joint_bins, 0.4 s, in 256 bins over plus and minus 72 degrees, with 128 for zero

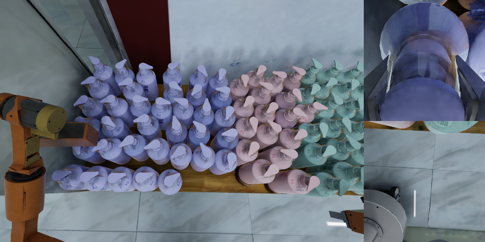R joints 74 24 -43 -115 92 67 63, 358 -448 230, 2 4 -100, -1 -100 -4, 84. L joints -14 90 -87 -70 5 129 -17, 585 340 200, 0 10 -100, 0 -100 -10, 31. Camera 445 24 750, 36 -3 -93, -4 -100 2

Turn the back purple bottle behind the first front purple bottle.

128 128 128 128 128 128 128 255 125 138 107 128 152 126 61 74
